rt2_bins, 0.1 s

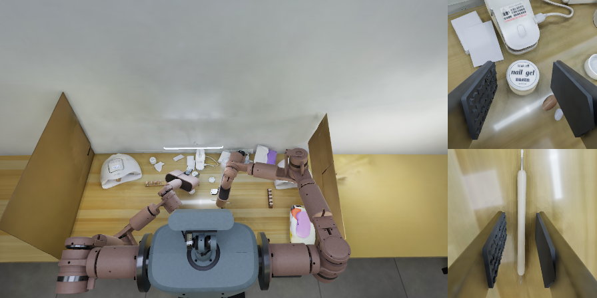R 397 -56 18, 2 13 -99, 98 -20 0, 24. L 538 88 49, 63 -32 -70, -45 -89 0, 46. Camera -182 -35 1380, 55 -3 -83, -2 -100 2

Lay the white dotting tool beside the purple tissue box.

0 128 128 128 128 128 128 214 125 129 131 129 129 112 113
